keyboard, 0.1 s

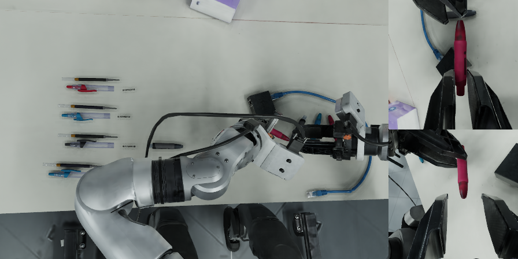R 276 610 119, -85 51 12, 41 51 76, 32. L 217 615 135, 56 75 35, -37 60 -70, 10. Camera 701, 14 97 21, 99 -14 0

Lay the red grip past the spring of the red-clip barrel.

R> d6 r1 w1 i2 q2 l1 z6 L> a14 f1 w7 k1 q1 x10
